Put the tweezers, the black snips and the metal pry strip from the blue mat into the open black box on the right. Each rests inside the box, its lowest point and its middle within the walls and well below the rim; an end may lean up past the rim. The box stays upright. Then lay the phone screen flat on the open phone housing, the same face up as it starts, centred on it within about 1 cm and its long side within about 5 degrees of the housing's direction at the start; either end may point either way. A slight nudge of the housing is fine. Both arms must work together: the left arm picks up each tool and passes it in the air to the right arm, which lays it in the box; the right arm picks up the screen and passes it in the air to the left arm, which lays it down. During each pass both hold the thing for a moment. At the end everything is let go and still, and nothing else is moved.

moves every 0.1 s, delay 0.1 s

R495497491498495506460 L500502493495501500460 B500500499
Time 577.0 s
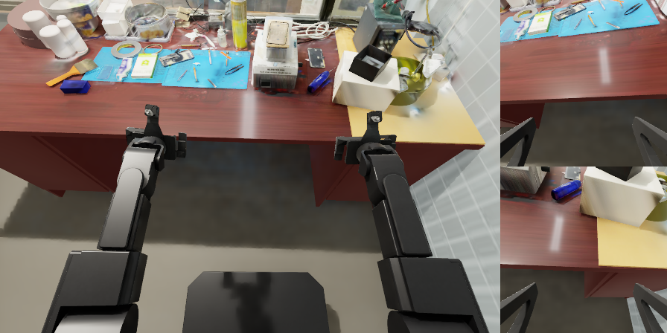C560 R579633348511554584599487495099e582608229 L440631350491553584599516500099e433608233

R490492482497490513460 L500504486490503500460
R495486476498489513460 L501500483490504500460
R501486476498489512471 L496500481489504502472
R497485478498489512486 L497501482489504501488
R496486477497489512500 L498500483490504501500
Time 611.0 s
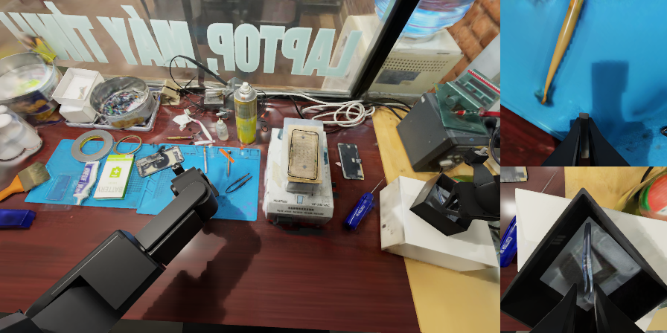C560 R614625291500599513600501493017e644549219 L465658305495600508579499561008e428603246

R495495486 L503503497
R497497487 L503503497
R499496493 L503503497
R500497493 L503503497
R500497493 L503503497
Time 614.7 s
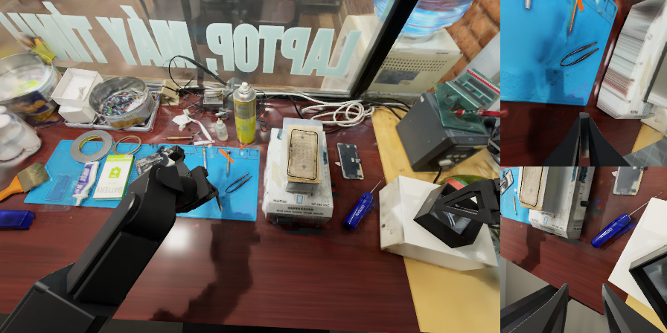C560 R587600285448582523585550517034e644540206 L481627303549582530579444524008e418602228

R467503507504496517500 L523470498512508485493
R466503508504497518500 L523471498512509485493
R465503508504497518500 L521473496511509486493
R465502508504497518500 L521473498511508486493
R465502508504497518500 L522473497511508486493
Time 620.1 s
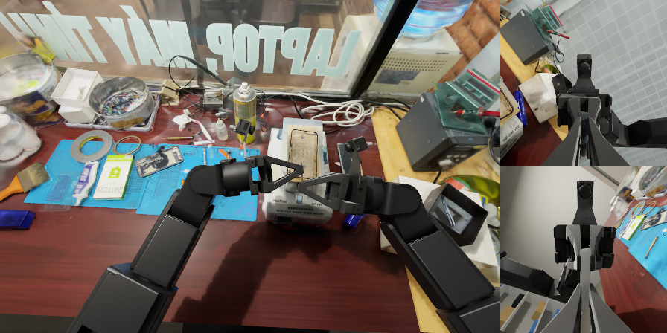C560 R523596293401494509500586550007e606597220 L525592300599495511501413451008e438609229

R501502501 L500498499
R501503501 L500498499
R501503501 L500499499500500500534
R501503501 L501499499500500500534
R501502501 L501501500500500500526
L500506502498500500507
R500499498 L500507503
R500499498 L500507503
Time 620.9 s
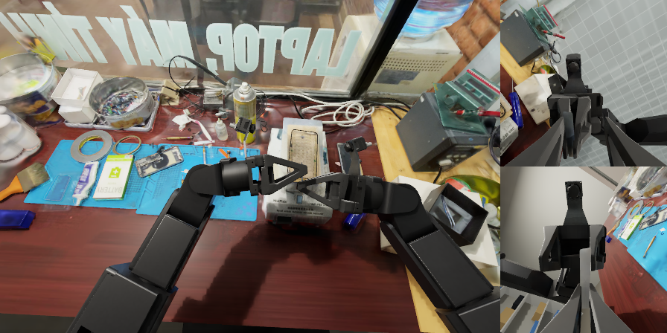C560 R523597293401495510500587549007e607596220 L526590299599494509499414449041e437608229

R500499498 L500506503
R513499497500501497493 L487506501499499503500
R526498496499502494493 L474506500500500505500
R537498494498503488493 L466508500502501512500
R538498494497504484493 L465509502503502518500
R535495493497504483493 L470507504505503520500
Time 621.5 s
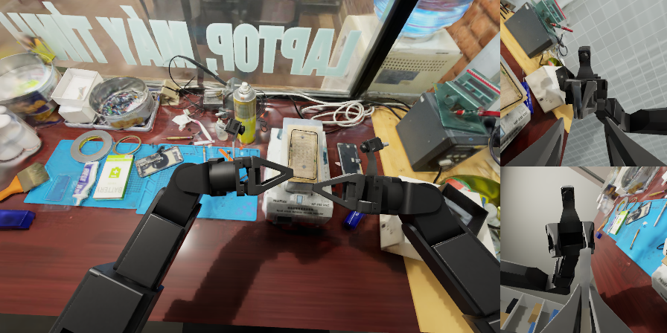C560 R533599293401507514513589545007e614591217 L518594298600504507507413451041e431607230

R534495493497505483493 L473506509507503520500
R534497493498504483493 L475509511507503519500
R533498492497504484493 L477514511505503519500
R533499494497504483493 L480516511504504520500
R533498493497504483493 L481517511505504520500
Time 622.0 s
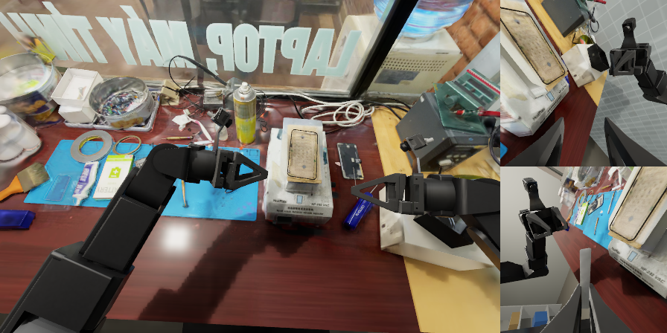C560 R551600292410538522544583534007e629575212 L507600302593537503532424444041e419601237

R533497494497504483493 L481518512505504519500
R533499493496503483493 L480520512503504520500e476479528
R532499493496503483493 L480521514503503521500e476476531
R532499494496504483493 L477523515504504522500
R531499494496503484493e512473496 L479523513502503520500
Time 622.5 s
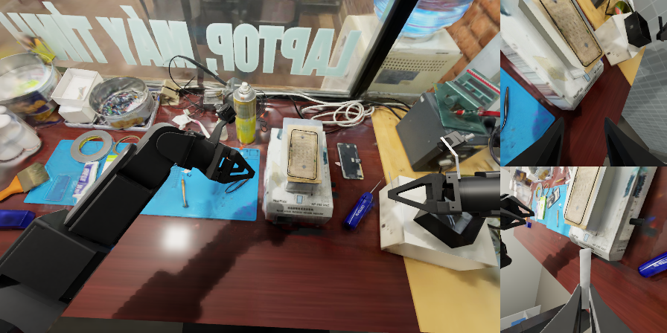C560 R570602291429566526571568521007e638559209 L499608307576565501550443435041e411593250

R531499494496503483493e510475497 L480524512502503520500
R531499495496504484493 L478522513503503520500e485476528
R531499494496503484493 L477521515503502520500e484472531
R532500495496503483493 L474523515503503523500
R531501494495503483493 L478525513502503521500
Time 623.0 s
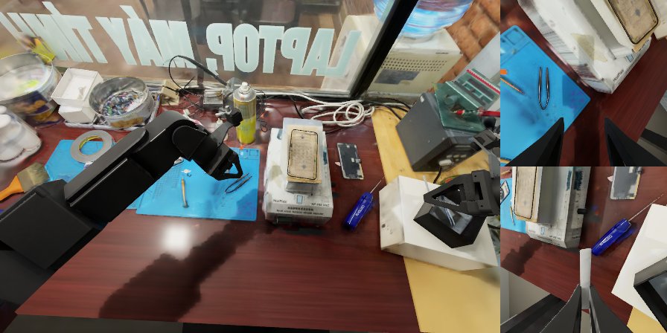C560 R589604290455586525589544508007e643547209 L491618313550587501562466429041e407584262

R530500494495503483493 L484527510502503520500
R530501494495503483493 L486526510502503520500e504483527
R529504495495503484493 L494526508502503518500e508483530
R528508494494503484493 L491526509503504521500
R520520493493503486493 L495532505501502514500
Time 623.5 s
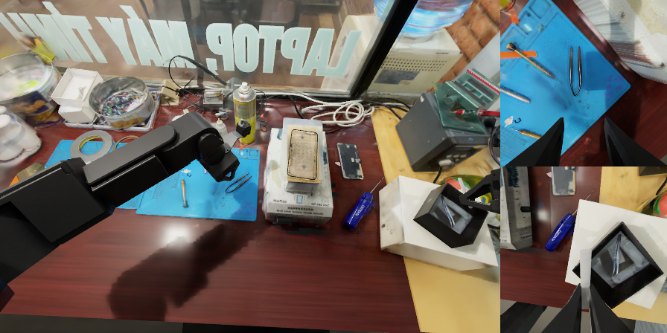C560 R607605289487597520599515496007e646536213 L485630317517598505565492424041e409578273

R513526498495503487493e498516515 L504535502500501507500
R504518499497501493493e497518508 L497524502500499505500e507496511
R495516498 L496522500499499503500e504494510
R497515498 L496519504
R498515499 L494520506500499503500
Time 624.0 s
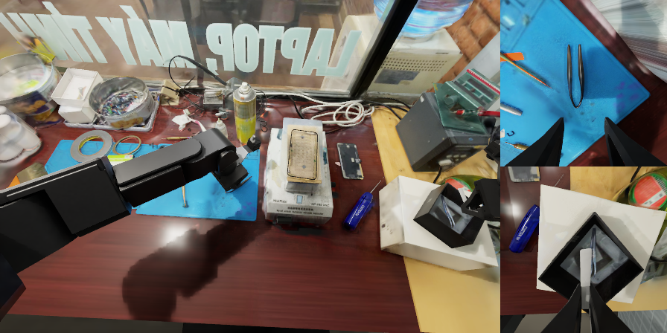C560 R612613287503599514600498493007e646539218 L488642317509599505563498422041e415578278

R497512501 L497519503
R498506501 L499511501
R498503501 L497510500e502497505
R498501501 L496511501e501496506
R498501501 L495511501
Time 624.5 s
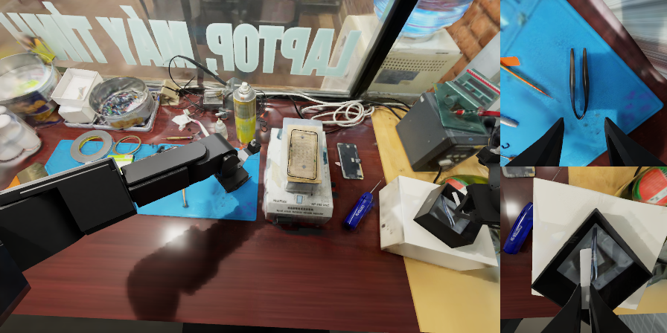C560 R612617287503599514600498493007e646542218 L488648318509600505563498422041e417579279

R498501500 L495509505
R498501500 L498508503
R498501500 L498509502
R498501500 L498507502
L496506501
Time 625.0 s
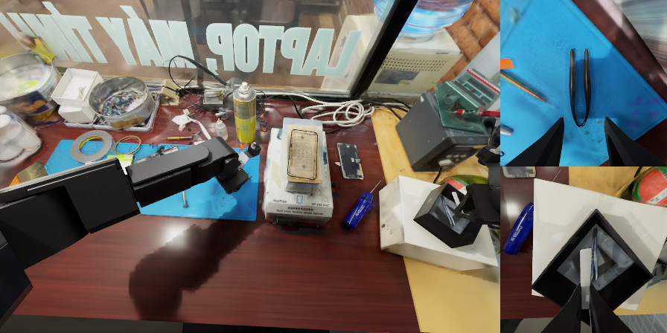C560 R612617287502599514600499493007e646542218 L488651319508600505564499423041e418579280

L496504500
L496503500
L496503500
L496503500
L496503500
L497502500
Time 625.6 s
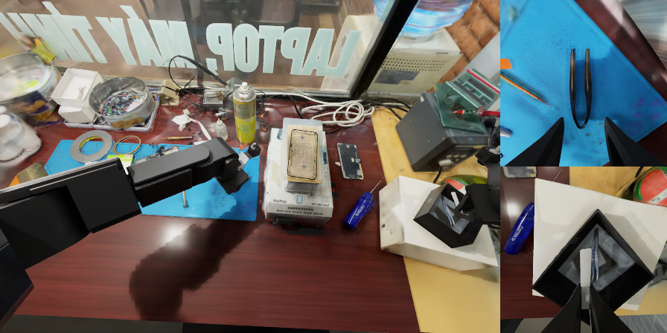C560 R612617287502599514600499493007e645542218 L488652319508600505564499423041e419579280

L498501500
L498501500
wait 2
R500511499 L500507503
R500522498 L500513505
R501523497 L499513504
R503517498 L502509501
R504509501 L503506500
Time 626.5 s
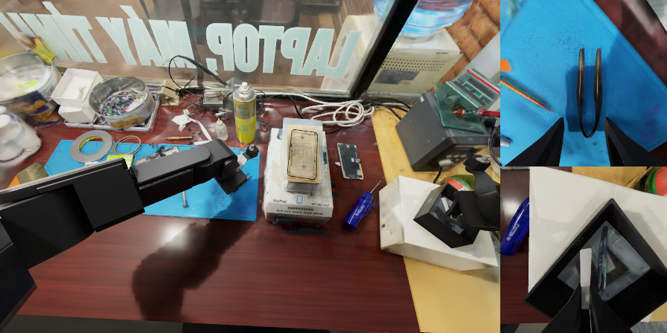C560 R611623286501599514600500493007e644547218 L487655320507600505564500423041e420579281

R504507501 L503505499
R503504500 L504505498
R503502501 L503505496
R503501501 L502506495
R503501500 L502506493
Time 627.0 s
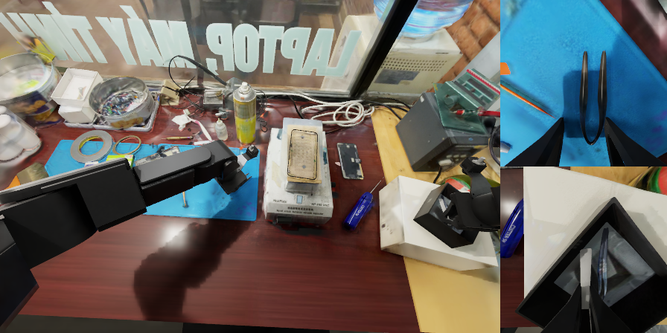C560 R611625287501599514600500493007e644548218 L487657321507600506564500423041e421580281

R503501500 L502505493
R503501500 L502504494
R503501500500500500514 L503503495499500499460
R502501500500500500512 L502503495499500499460
R502501499500500499510 L502503496499499500473
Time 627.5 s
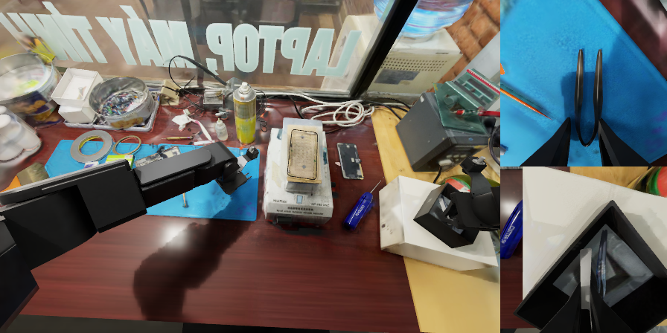C560 R611625287501599514600500493013e644548218 L487658320507600506564500423022e421580281

L501503496499499500484
L502503496499500499484
L501503496499500499484
R500489500 L499494496
R500479500 L496485496
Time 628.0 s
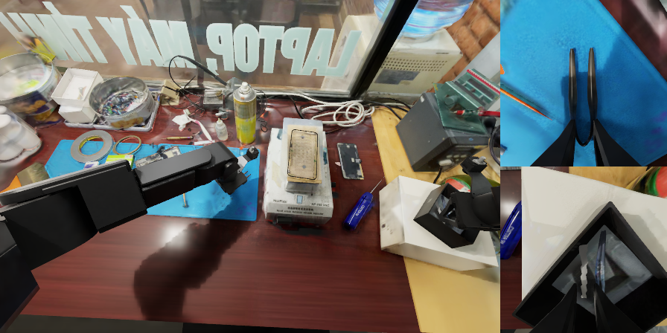C560 R612625287502599514600499493017e644547218 L487658320507600506564500423018e420580280

R498467500501498503500 L495472496
R497461501502497505500 L494460502
R493461502504495509530 L495454507503500497490
R486463504506493514530 L497451510504501497490
R480471504506494515518e499497482 L498451511503499489490
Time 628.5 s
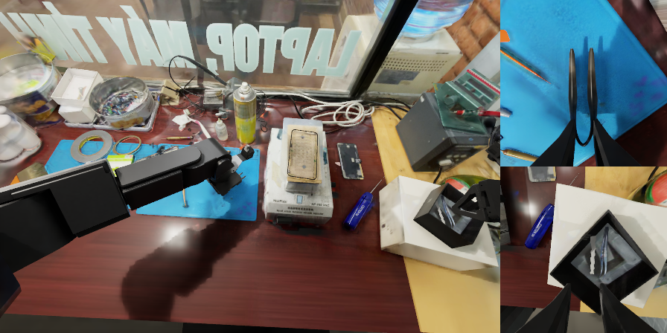C560 R609610287488598516599513496037e647536215 L483648315505600502564498423018e414577278

R474478507505495515500e496513485 L499454510501497481490
R463485508506495518500 L496457508501496481490e469481490
R462488510507495517500 L498460504500495481490e473484489
R462490510506495517500 L505461499500497481490
R460492509506494518500 L510460500501497480490
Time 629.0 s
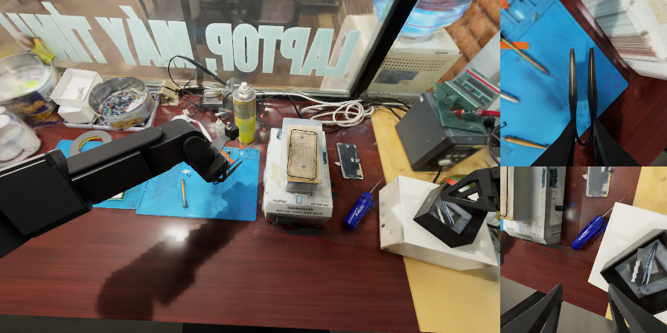C560 R595601290460589522592539508047e645541210 L483631316534594499565476428018e402571274

R462494509506495518500 L515467492499497481490
R464495509505495517500 L517470490498497481490
R465495509505495517500 L520471490499497480490
R464494509505495517500 L519472491500496481490
R464495509504496518500 L518473489499497481490
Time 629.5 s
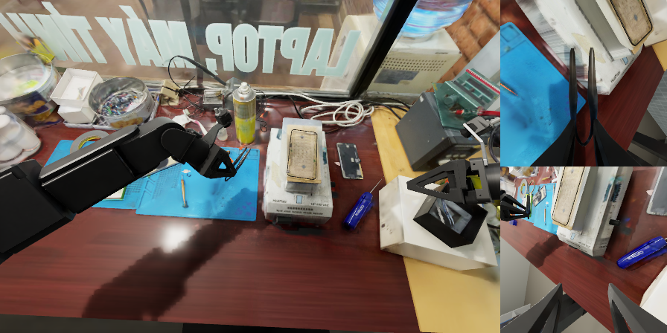C560 R576597294433570524574564523047e641554212 L492618311564576499558451435018e397573266

R464494510504496518500e481540508 L519472489499497480490
R464494510505495517500 L518472491499496481490
R463493510505495518500 L520472489498497481490
R464494509504495518500 L522471489499497480490e506518482
R464495510504495518500 L523471489499497480490e509520482
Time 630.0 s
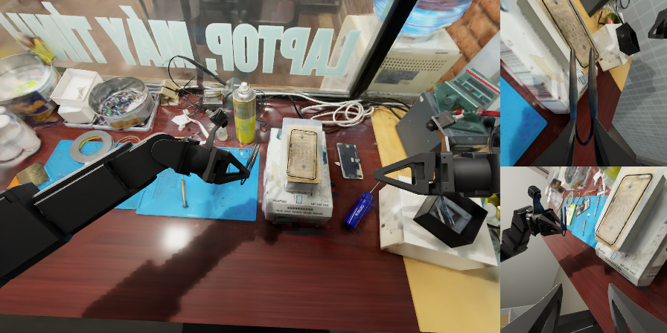C560 R558593298413543522549580535047e631572216 L500608306586551502543431442018e397578258

R463496509504495517500 L525471487498497479490
R463496509504495517500 L523470489499497479490
R463496507504494518500 L524472491499497479490
R464497507504495517500 L525475492499497481490
R477500506501497510500 L517483497500498488490
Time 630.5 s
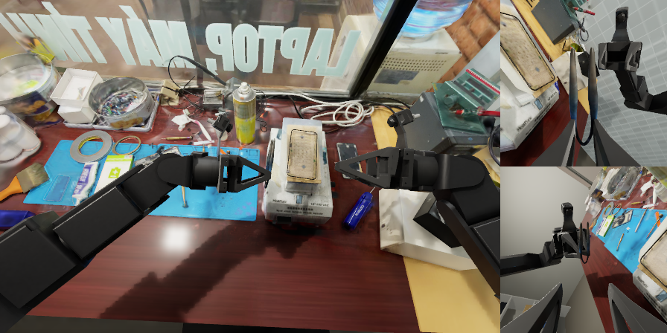C560 R539590301402513516519587546047e619587222 L512598299598519506519417448018e403587250

R481500505501498508500 L514488501500499490490
R481498504503497509500 L514488505500498488490
R478498504502497510500 L516492504498497488490
R481500503501498507500 L511497504498498492490
R487500503500499503500 L508497506499498496490
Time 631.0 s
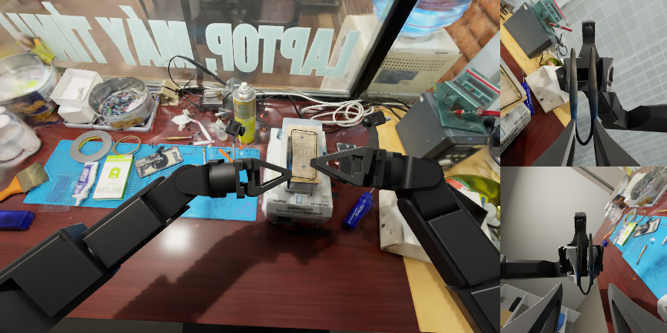C560 R530590302401497511503587549047e609595226 L520593297600500508504414449018e410594248

R489499503 L508496508500498497490
R489498502 L508494505
R489497502 L507496505
R489497501 L506497505501500499490
R489496501 L507497505501500498490e510506501
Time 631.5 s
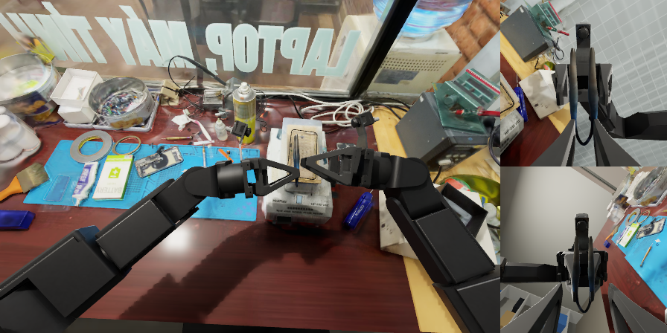C560 R525590303401496511502587549047e606597227 L524593298599496509501413451018e414596247

R489496501 L507496505e510506501
R492495500 L505496505
R495495500 L500497505
R496495500 L498497506
R497495500 L498497505
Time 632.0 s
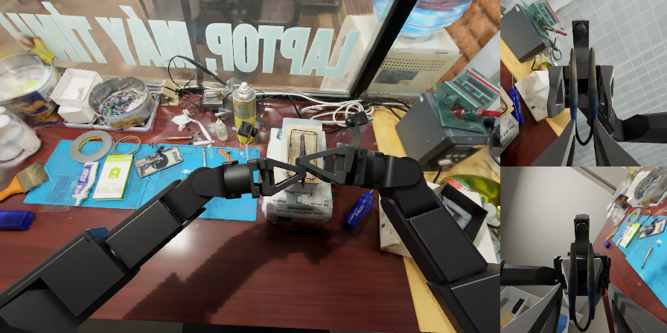C560 R523590303401496511502588548047e604598228 L526592298599494509499413451018e417598247

R497495500 L498497505
R496495500 L499497505
R497497499 L499497504
R498498499 L500498503
L500498502
L500499502
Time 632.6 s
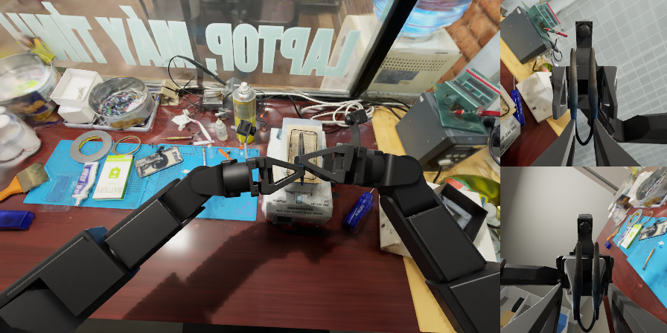C560 R523589303401495510501587549047e604598229 L526592299599494509500413451018e417598247

L500499502
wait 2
R500501500500500500460
R500501500500500500460
R500501500500500500466
R500501500500500500476
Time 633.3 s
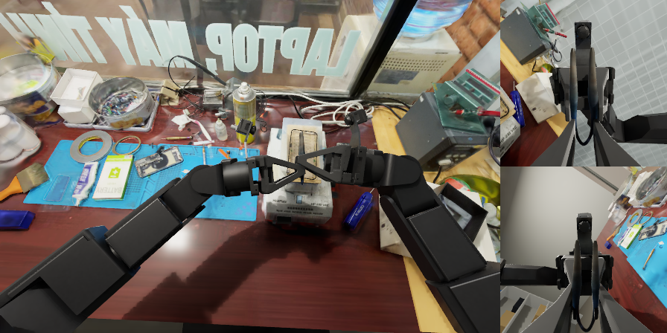C560 R522589303401495511501587549024e604598229 L526592299599494509499413450017e417598248

R500501500500500500476
R500501500500500500476
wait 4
L500500500500499500516
L500500500500499500516
R499500499500499500482 L500500499500500499514
R499501498500499500482 L500498498
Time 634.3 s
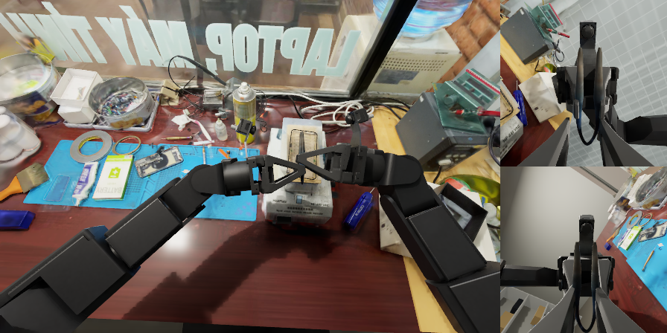C560 R523589304401495511501587550018e604598229 L526593300599495510501413451030e417598248

R500501499500499500482 L500498498
L501498498
L501498498
R513501498499501497490 L489500498501501501500
R526501497498502494490 L478501496502502501500
R538501496498504489490 L473503497508505506540
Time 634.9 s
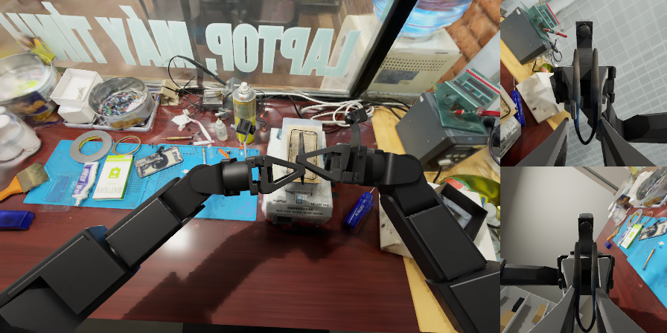C560 R524589303401496510502587549018e606597228 L524591299599493508499414449031e416597248

R543502496497506484490 L476507498512507510540
R540500495497506483490 L482504502514509510540
R539500493498505484490 L483504504514509510532
R538502493498505484490 L482509507514508512521
R539504493497506483490 L481514506512509512508
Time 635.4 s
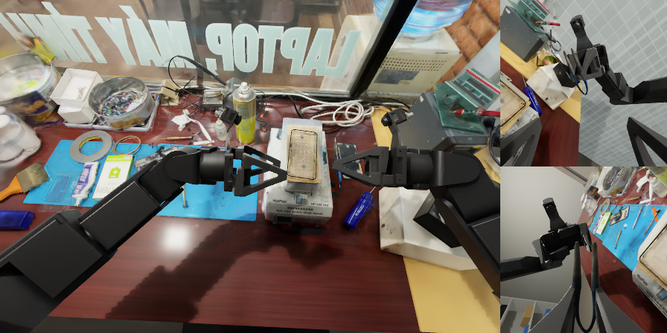C560 R541592301404523517528587540018e621585222 L515590299600504495499427431091e408591253

R538502493498506483490 L483513508512509512500
R538503493498505483490 L483513511513508512500
R537503494497505483490 L483512511513508512500
R537503494497505483490 L483513511513508512500
R537502493497505483490 L484513512512508512500
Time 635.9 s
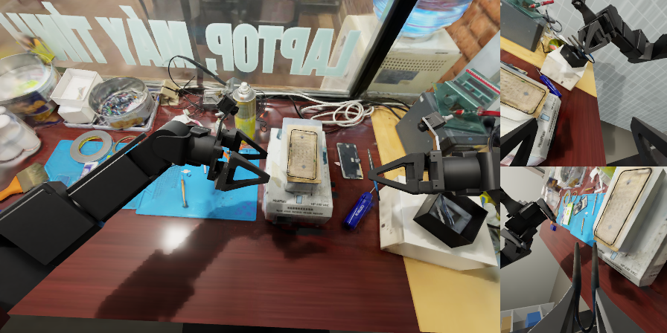C560 R559596298417551522555578529018e633571216 L509592302596523482497447415095e405583262

R537503493497505483490 L484513513512508512500
R537502494497504483490e514473490 L484513513513509512500
R537502494497505483490e512474491 L483512514512508512500
R535502495498505484490 L483512514512507512500
R536503493497504483490 L483512514513508511500
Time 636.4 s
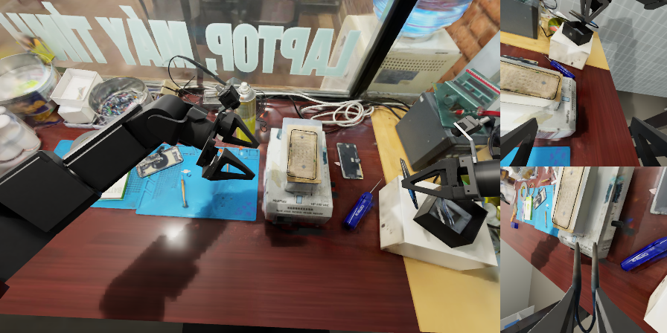C560 R577599295437574524577561517018e640557212 L503595307587543475489468406095e405577271

R536502495497504483490 L483512513513508511500
R536502495497504483490 L483512515512507512500
R536502494496504483490 L485509513512508511500
R536502494496504483490 L485509513513508511500
R535501495497504484490 L486509513512508510500
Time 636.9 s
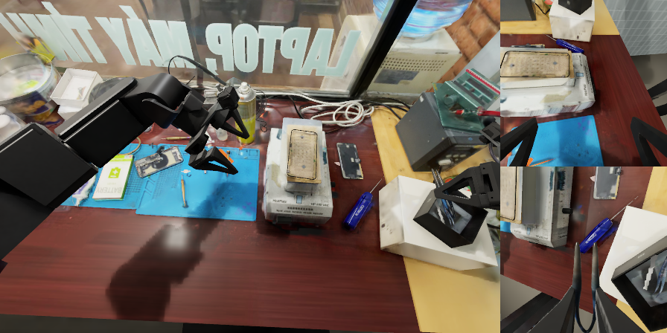C560 R595603291463590522593537506018e644544212 L496598312574563476477490403095e405571277

R534502495497504484490 L487508512512509510500
R534506495496504483490 L492506509507505507500
R531508495496503484490 L497504504502500503500
R519506496497502490490e502494504 L498506500
R511512497497502493490e500504505 L498506499
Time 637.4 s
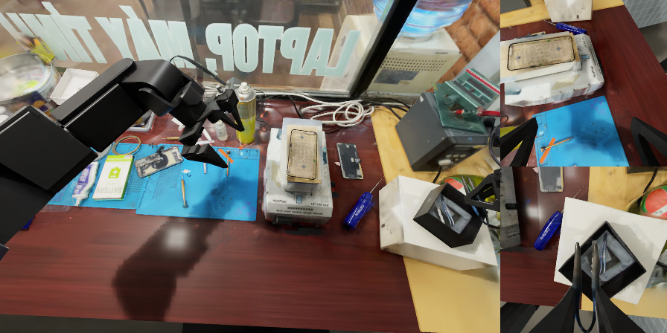C560 R610605289490598518599511497018e647536214 L493599316565573479469501405095e406568281

R509516500499502493490 L498505499
R507516501499502494490 L498506499
R507512502499502495490 L498505499
R504509504 L499504499
R503507504 L499504499
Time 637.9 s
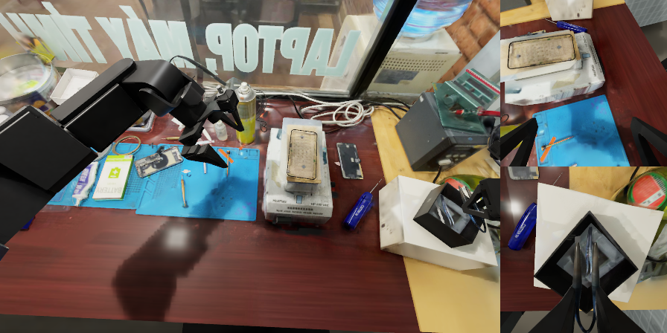C560 R614612287501599513600500495018e646539217 L493599316565573480469501405095e406568281

R503507504 L499504498
R504507504 L499503499e498495502
R503506505 L499502499e497494502
R504506504 L497500501
R503503505 L497496504
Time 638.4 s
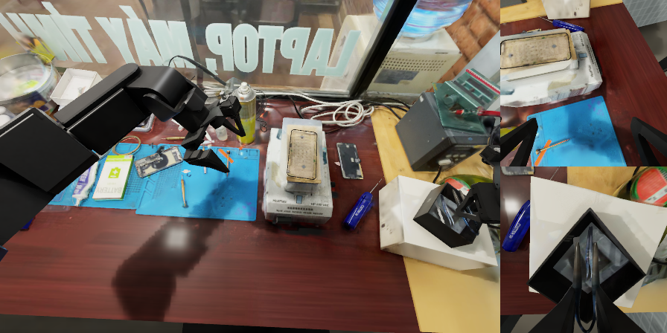C560 R614616287501599513600499494018e646541217 L493601315564573478468499405095e406567281

R504501504 L499495504
R503499505 L500497502
R504498505 L500498501
R503498504
R503498504
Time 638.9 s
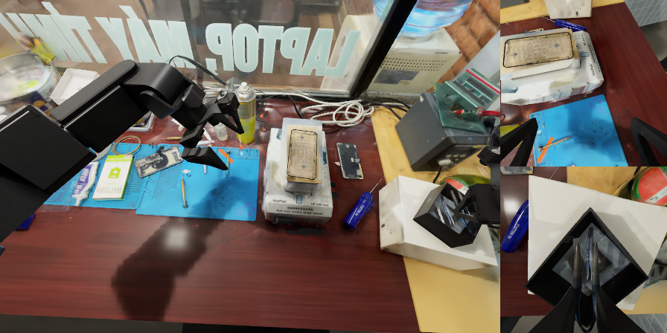C560 R614617287501599513600499494018e645542217 L493600316565573479469500405095e405567281

R503498504
R502499503
R502499502
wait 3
R501510502
R501520503
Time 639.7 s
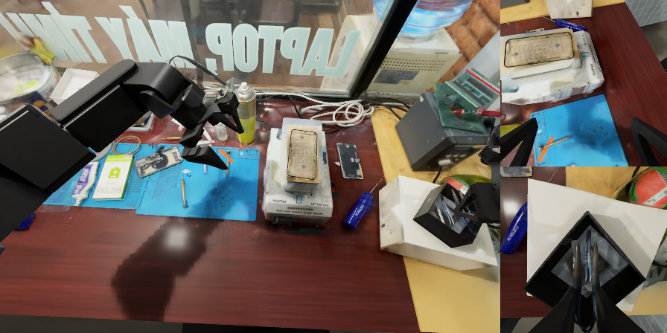C560 R614617288502599514600499494018e645543217 L492600316565573479469500405095e405566281

R500521501
R498517497
R500510499
R498508500
R498506498499500501514
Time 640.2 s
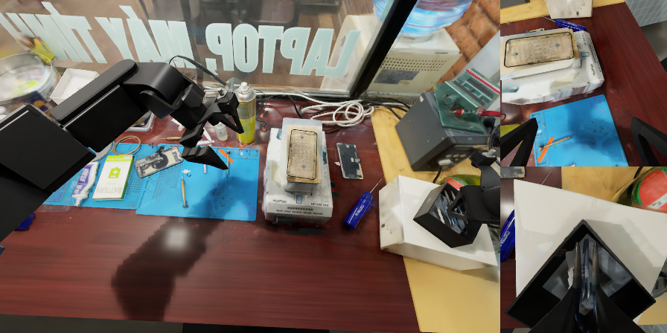C560 R615623289502599514600499493018e644547217 L492600316565573479469500405095e405566281

R498504499500500501512
R499502499500500500511
R498502498
R497502498
R498502498
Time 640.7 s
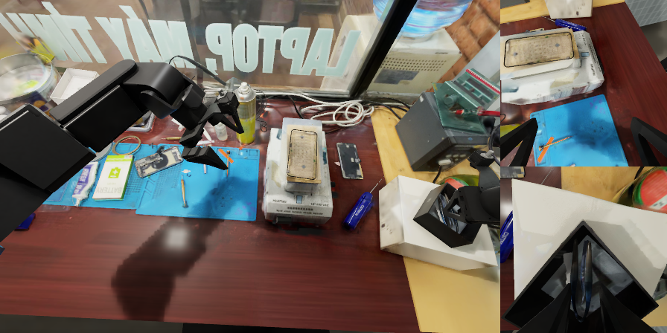C560 R615624289502599515600499494029e644547217 L492600316565573479469500405095e405566281

R498502498
R498492498
R498481498
R497468500
R501460502
R495464510503498499500
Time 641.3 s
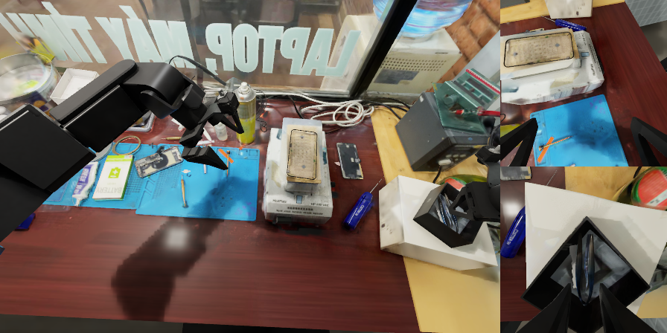C560 R614617289501599514600500492029e645545218 L492600316565573479469500405095e405566281

R489469516504498499500
R482478526506498500540
R478487531506497500540
R473499530505498502540
R476503530505499501525
